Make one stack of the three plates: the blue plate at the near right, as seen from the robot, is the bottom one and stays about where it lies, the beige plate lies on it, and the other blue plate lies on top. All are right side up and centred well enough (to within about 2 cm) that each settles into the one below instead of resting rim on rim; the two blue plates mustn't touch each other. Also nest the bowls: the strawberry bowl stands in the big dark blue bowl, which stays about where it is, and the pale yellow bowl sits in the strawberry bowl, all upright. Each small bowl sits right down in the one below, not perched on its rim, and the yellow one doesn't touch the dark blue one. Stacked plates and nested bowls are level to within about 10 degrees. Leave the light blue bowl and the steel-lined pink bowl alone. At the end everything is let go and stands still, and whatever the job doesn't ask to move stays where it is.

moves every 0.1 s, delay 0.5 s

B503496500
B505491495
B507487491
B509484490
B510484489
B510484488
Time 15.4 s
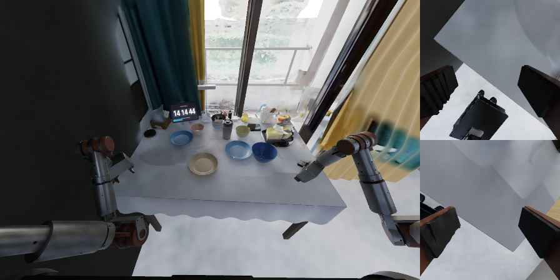C541 R614655358501595530578480559072e648632286 L388656360499595530578482560072e418639289 E500541

B510484488
B510483488
B509483487
B509483487
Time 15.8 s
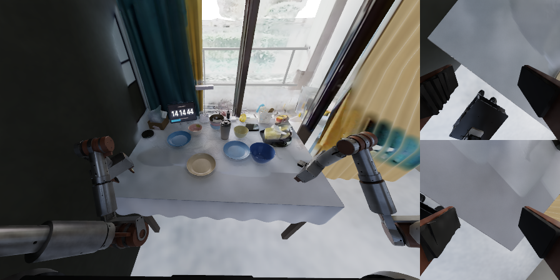C540 R614655361501595530578480560072e649633289 L389657361499595530578482560072e419639291 E500541

B509483487
B510484487
B510484488
B510484488
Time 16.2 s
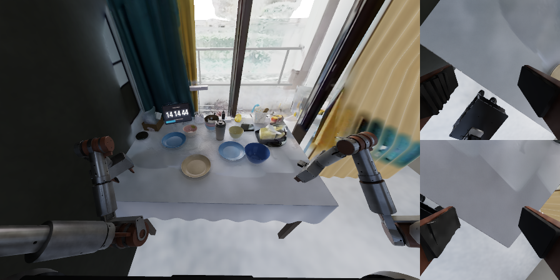C541 R617655362501595530578480560072e652633290 L391657362499595530578482561072e422639291 E500541

B510484488
B510483488
B510483487
B510483487
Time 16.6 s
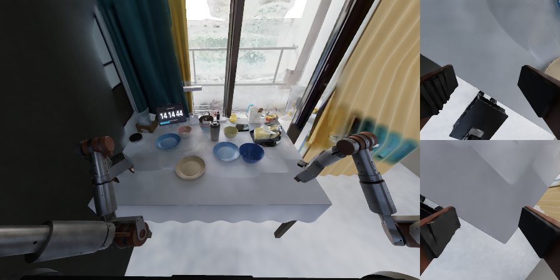C541 R611652363501595530578480559072e645630291 L386654364499595530578482560072e415636293 E500541

B510483487
B510484488
B509484488
B509484488
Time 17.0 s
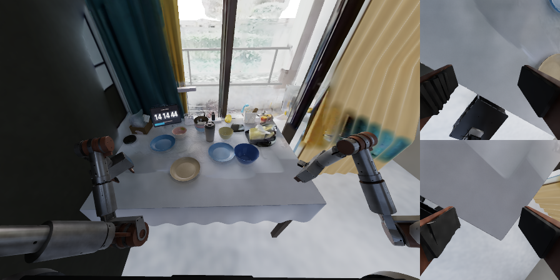C541 R617657357501595530578480559072e651634285 L391658359499595530578482560072e421641288 E500541

B509484488
B507488491
B505492494
B503496496
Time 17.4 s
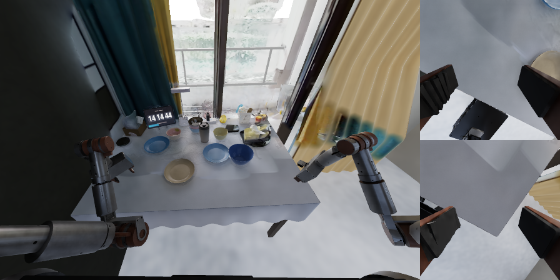C542 R615657358501595530578480560072e650635286 L390659358499595530578482560072e420641287 E500541

hold
hold
hold
hold
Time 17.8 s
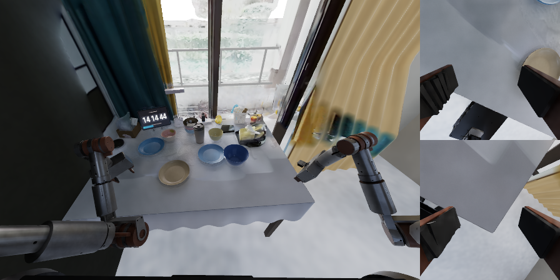C541 R615654357501595530578480560072e649632286 L389656358499595530578482560072e419638287 E500541

E614521
E614521
E569508
E517501
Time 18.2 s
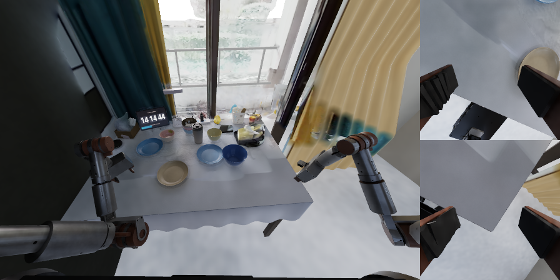C541 R611652359501595530578480560072e645630287 L385654359499595530578482560072e415636288 E502542

hold
hold
L502501501500501499500e499500501
L507504504500503498500e496501502
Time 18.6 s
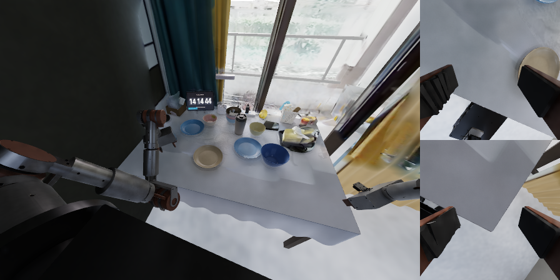C544 R650652315511595528593480530072e658630236 L437654391509595529593482531072e442636314 E520545

L514509508499506496500e493502504
L519513510498509494500e489502506
L523516510498510492500e486504507
L526518509497511491500e483504507
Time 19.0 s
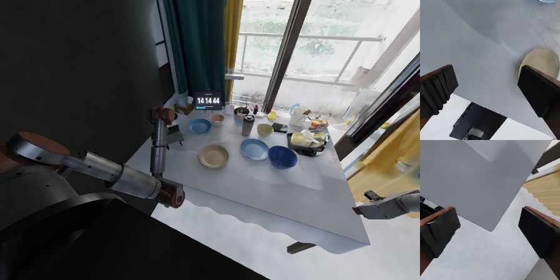C544 R654652306512595528595480525072e658630226 L447654394511595528595482525072e446636317 E523545

L528519506496511489500e482504508
L528518503495510487500e481504508
L527516501494509486500e480503508
L525513499494508486500e481503508
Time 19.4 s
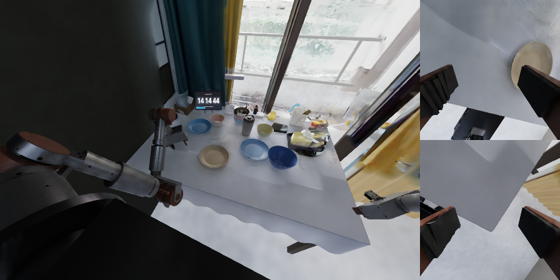C544 R654652306512595528595480525072e658630226 L455658398522594525596474514072e443637319 E523545

L521510498494506487500e482502507
L518507498495504488500e484502506
L513504498495502490500e487501504
L509502497496502492500e490500504
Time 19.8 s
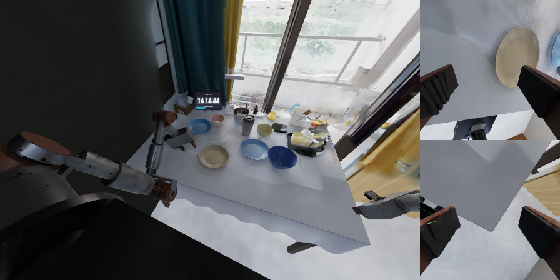C544 R654652306512595528595480525072e658630226 L468666400542590514590457501072e435639323 E523545

L505500499498501495500e494500502
Le498500501
hold
hold
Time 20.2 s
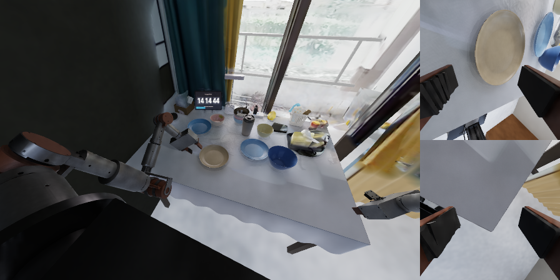C544 R654652306512595528595480525072e658630226 L477670399560580503580440498072e428640326 E523545

hold
hold
L500501500500500500460
L500502500500500500460
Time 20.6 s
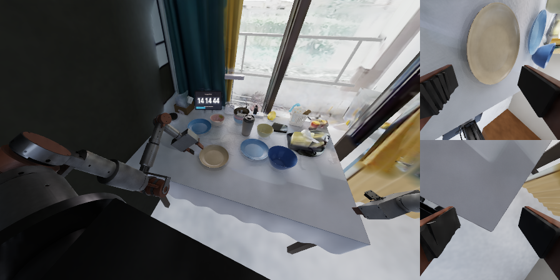C544 R654652306512595528595480525072e658630226 L479670399565576499576435499072e426640326 E523545

L500503499500500500471
L500502500500500500485
L500502500500500500495
L500502500
L500502500
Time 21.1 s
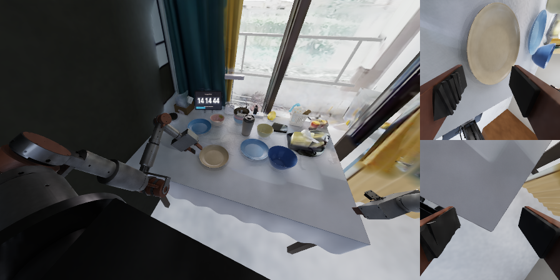C544 R654652306512595528595480525072e658630226 L479670399565576499576435499043e426640326 E523545

L500502500
L500503500
L500503500
L500502500
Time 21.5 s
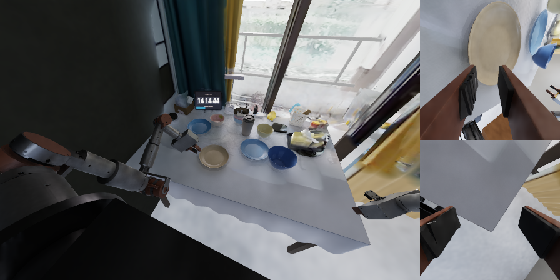C544 R654652306512595528595480525072e658630226 L479671399565576500576435499023e426640326 E523545

hold
hold
hold
hold
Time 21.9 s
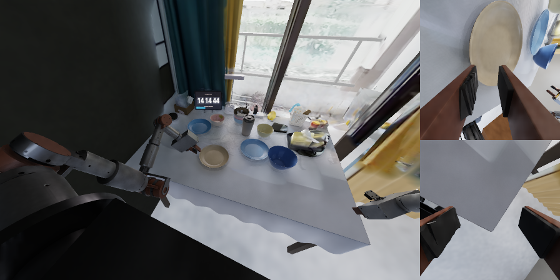C544 R654652306512595528595480525072e658630226 L479672399565576500576435499023e425640326 E523545

L499505502
L498510504
L498511504
L499511504
L499511503
L499511503
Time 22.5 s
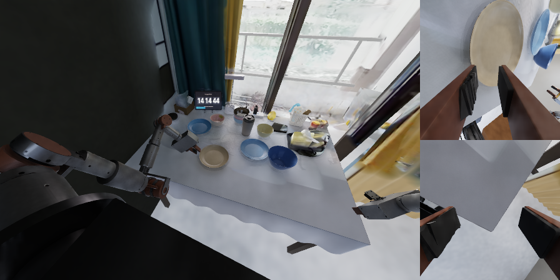C544 R654652306512595528595480525072e658630226 L479673399565576500576435499023e425640326 E523545

L500511503
L502511503
L504510502
L505509500
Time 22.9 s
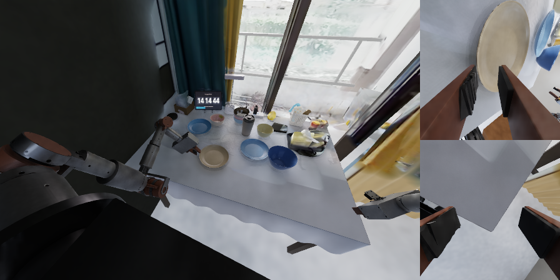C544 R654652306512595528595480525072e658630226 L479678401565576500576435499023e424640326 E523545

L506509500
L507508500
L505505499500500501489
L503502499500500501489
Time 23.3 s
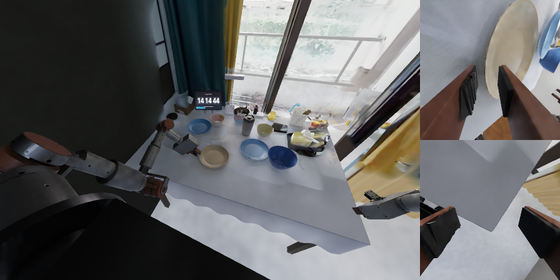C544 R654652306512595528595480525072e658630226 L479683402565576500576435499023e423640326 E523545

L501500500500500500485
L500500501500500500487
L500500500500500500495
L500500500499500500495
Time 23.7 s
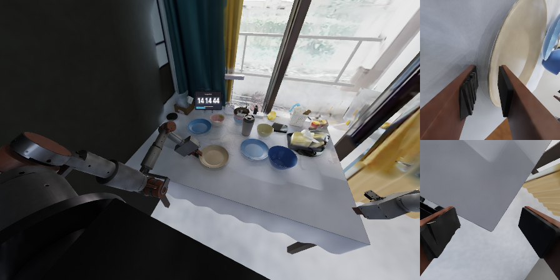C544 R654652306512595528595480525072e658630226 L481687402564577500577436499019e424640326 E523545

L500500500499500500495
L502488501
L504477501
L515473504
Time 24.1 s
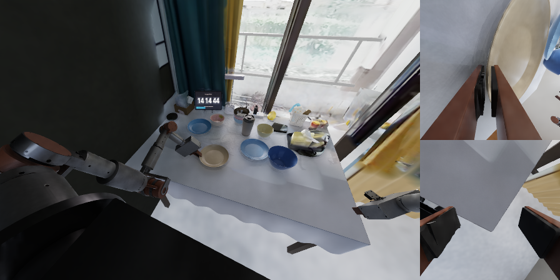C544 R654652306512595528595480525072e658630226 L481687402564577500577436499007e424640326 E523545

L526472506
L524477505
L518482504
L509491502
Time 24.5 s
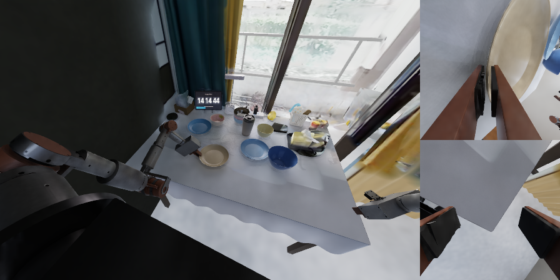C544 R654652306512595528595480525072e658630226 L482684402564577499577436500006e425640327 E523545

L503497501e496500502
Le495501501
hold
hold
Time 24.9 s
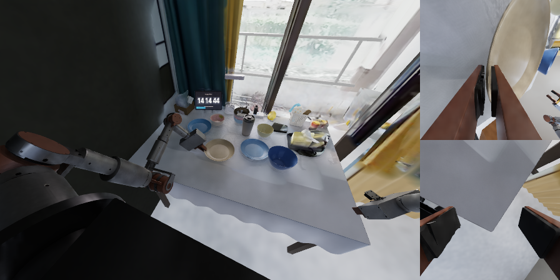C544 R654652306512595528595480525072e658630226 L490674404564577499577436500006e430637330 E523545

hold
hold
hold
L506500501e501499501
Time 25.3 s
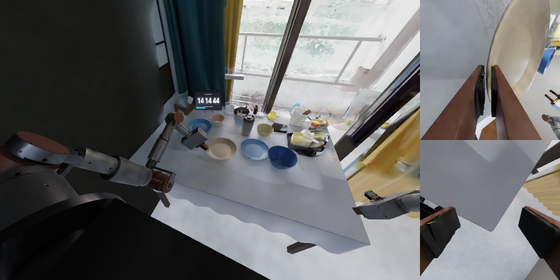C544 R654652306512595528595480525072e658630226 L493672404564577499577436499006e431636332 E523545

L522499505500498500495e504496506
L541497508498497501495e507491513
L556496508498496501495e511485520
L565497508499494502495e513482521
L567500505499494503495e515478524
L563500504500494503495e516476524
L556502505501493503495e516475522
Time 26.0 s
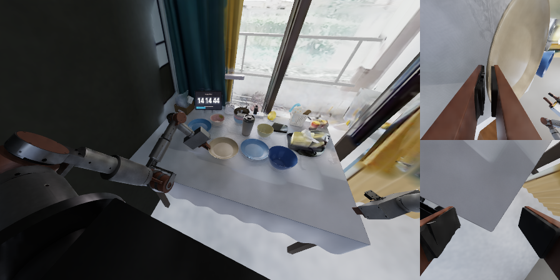C544 R654652306512595528595480525072e658630226 L501672406563577500577437503006e433633335 E523545

L546504505502492502495e514477519
L533505504502494502495e511480515
L522504505502495502495e509484511
L512502504502497501495e506490506
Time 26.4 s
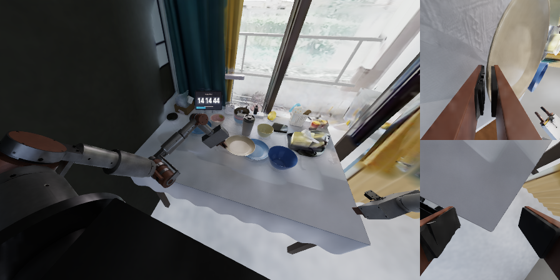C544 R654652306512595528595480525072e658630226 L530672409561579505578439513006e439625344 E523545

L504501501e502496502
hold
hold
hold
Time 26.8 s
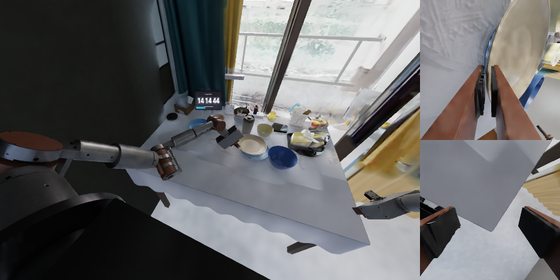C544 R654652306512595528595480525072e658630226 L545674411559580513578440519006e443618350 E523545

hold
L504503500
L508507500
L508508500
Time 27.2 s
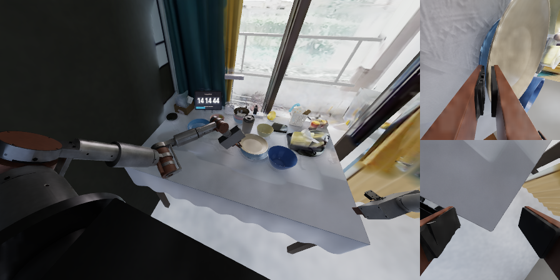C544 R654652306512595528595480525072e658630226 L547674411558580515578440520006e445616351 E523545

L509507499
L508509498
L506510498
L504509498
L501509498
L500504499499500500515
